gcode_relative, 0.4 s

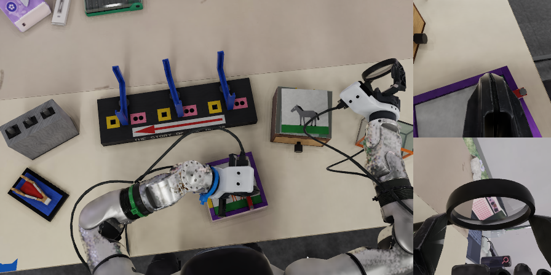R 400 -390 156, 93 -29 -22, 9 -41 91, 75. L 192 -97 98, -15 -81 -57, -99 17 1, 0. Camera 70 17 958, 28 -3 -96, -11 -99 0

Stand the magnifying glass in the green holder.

T1 G91 G1 X-0.7 Y0.8 Z-7.1 A0.0 B0.1 C0.2 S35.1
